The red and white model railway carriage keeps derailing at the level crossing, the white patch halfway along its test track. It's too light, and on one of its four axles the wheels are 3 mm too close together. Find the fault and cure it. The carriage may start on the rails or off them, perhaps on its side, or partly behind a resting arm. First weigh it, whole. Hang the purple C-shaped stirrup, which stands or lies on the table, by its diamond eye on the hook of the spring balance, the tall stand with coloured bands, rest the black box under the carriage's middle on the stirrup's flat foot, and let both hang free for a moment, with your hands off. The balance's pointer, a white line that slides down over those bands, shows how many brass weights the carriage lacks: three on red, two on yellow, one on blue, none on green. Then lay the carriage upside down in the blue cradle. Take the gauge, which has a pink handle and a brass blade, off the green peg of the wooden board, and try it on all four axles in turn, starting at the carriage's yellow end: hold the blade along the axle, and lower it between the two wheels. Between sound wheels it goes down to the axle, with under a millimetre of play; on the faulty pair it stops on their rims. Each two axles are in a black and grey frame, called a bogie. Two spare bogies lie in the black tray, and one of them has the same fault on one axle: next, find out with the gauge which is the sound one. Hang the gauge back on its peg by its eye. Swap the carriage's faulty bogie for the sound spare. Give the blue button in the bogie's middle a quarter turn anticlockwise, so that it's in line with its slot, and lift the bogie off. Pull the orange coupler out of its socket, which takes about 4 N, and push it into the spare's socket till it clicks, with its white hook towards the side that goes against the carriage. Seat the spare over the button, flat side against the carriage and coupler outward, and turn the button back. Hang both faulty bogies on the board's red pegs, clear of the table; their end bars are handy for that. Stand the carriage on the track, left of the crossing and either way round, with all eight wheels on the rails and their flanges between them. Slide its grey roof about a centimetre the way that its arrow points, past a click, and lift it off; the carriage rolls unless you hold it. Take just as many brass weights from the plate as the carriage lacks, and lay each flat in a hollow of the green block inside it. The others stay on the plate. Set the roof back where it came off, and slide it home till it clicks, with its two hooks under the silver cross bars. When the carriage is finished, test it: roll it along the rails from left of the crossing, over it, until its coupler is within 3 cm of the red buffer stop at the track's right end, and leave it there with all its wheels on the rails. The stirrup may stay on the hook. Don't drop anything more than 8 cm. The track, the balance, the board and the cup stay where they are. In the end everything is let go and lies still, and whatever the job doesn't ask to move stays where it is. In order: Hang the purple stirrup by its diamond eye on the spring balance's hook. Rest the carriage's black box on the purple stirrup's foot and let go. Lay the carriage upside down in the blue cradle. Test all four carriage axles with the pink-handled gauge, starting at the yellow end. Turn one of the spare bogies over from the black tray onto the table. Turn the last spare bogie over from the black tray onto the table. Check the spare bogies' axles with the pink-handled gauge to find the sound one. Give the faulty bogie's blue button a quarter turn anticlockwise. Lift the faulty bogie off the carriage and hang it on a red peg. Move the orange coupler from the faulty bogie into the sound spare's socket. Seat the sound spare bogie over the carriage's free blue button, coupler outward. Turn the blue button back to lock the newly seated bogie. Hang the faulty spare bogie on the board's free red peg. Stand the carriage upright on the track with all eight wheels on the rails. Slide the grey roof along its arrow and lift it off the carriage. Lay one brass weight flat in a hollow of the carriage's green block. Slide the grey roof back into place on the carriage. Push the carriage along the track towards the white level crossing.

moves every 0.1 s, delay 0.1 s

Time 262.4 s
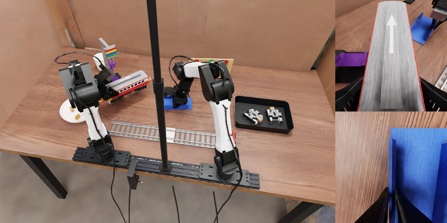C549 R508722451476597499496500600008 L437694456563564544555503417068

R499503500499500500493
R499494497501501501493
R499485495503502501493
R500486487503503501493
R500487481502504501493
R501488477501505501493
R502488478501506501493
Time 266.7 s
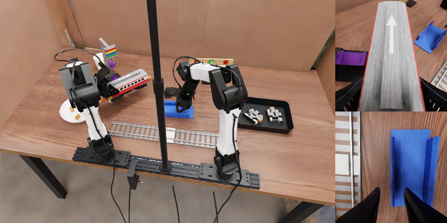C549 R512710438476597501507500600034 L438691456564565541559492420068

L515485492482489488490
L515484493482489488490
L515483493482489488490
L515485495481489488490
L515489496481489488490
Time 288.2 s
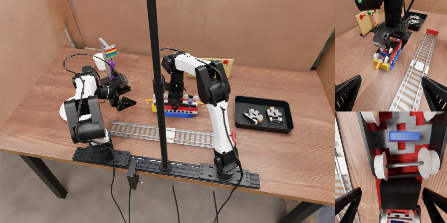C549 R509708447501600498507502600089 L463678430583547532534503406089

R499477505
R498485505
R499490504
R499491504
R499491504
R499491504
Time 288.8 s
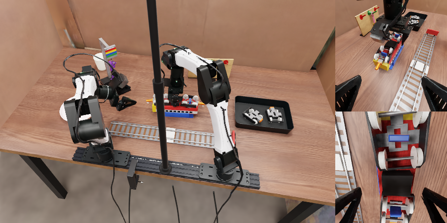C549 R508703447501600499507501600089 L463678431583547532534504406089

R500492503
R500495502
R500496501
R500497501
R500497500
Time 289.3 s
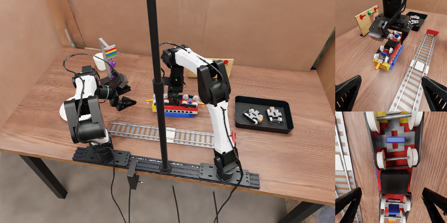C549 R508701448500600500507500600089 L463678431583547532534504406089

R501498500
hold
hold
hold
hold
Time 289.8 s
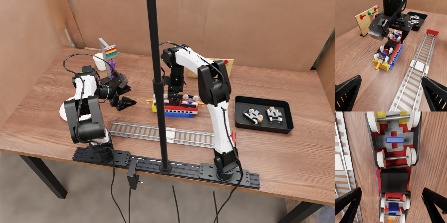C549 R508700448500600501507499600089 L463678431583547532534504406089

R509504500499505502460
R517508501498510503460
R523503505500515505471
R526499510502520507491
R523496512505521509495
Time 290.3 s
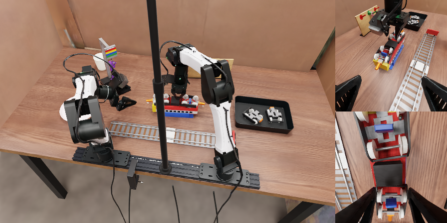C549 R514699452497600505518495598041 L463678431583547532534504406089

R522495511506522510500
R521498510505522511500
R522501510504522511500
R522504510504522511500
R521506510504522511500
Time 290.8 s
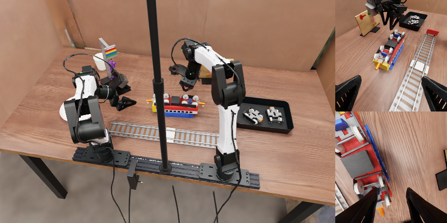C549 R523694461489597522543485589041 L463678431583547532534504406089

R521507510504522512500
R521507510504522512500
R522508510504522512500
R521509510504522512500
R523510510504523512500
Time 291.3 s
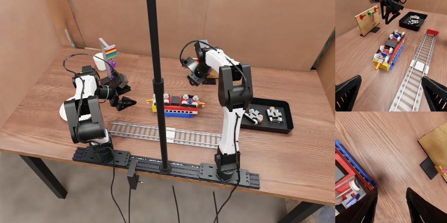C549 R533692471486590541569480569041 L463678431583547532534504406089

R525511510505523511500
R525512510505523511500
R525512510504523512500
R526520510503523511500
R527527510501524511500
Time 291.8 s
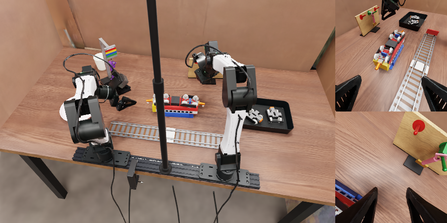C549 R543691480487581557588482544041 L463678431583547532534504406089

R527526509501524511500
R527524510502524511500
R528526512503524511500
R529528512502524511500
R525529513501520510500
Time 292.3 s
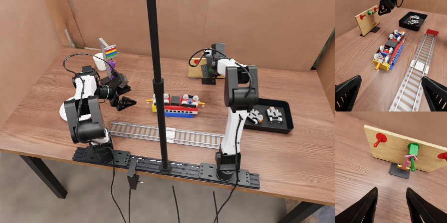C549 R552689489494570572598491517041 L463678431583547532534504406089

R519528512499516508500
R514526510499512506500
R511522510499510505500
R511518510500508504500
R510517510499507503500
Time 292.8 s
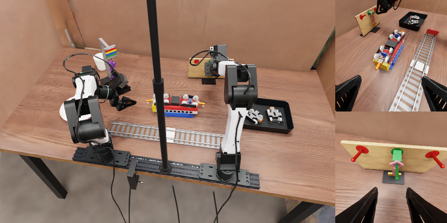C549 R556690493499566575600497504041 L463678431583547532534504406089

R509517511499505502500
R507516512499504502500
R506516512499503501500
R506517512499503501500
R505516509
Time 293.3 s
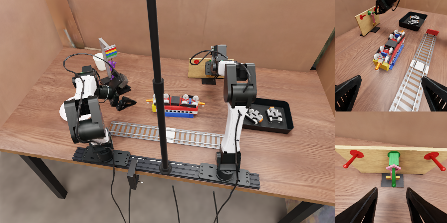C549 R557691497500565576600499501041 L463678431583547532534504406089

R505515507
R505514505
R505514505
R505515504
R505515504
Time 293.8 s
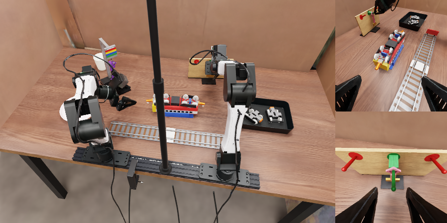C549 R558692498500565576600499500041 L463678431583547532534504406089

R504513502
R503507502
R501501502
R501499501
hold
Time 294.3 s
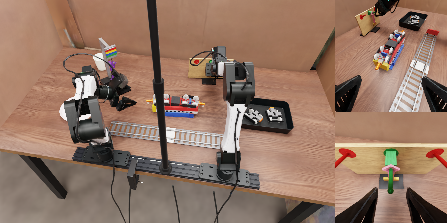C549 R559695498501566575600500498041 L463678431583547532534504406089

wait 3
R499505506
R499510512501500500500
R499510511
R498512508
R497508509500499500500
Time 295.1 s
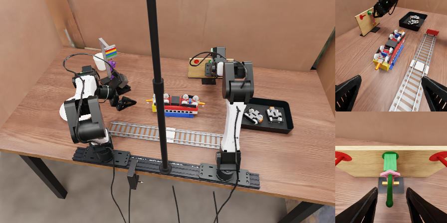C549 R559699502502566575600500498041 L463678431583547532534504406089

R496506511
R496506507
R497506506
R498505506
R498504507
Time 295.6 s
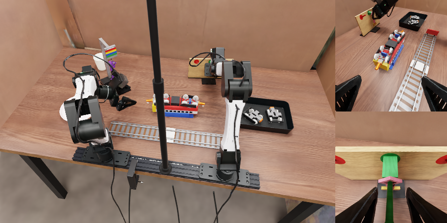C549 R559701505502565576600500498041 L463678431583547532534504406089

R498505506
R498506506
R498504504
R498503502
R498501501
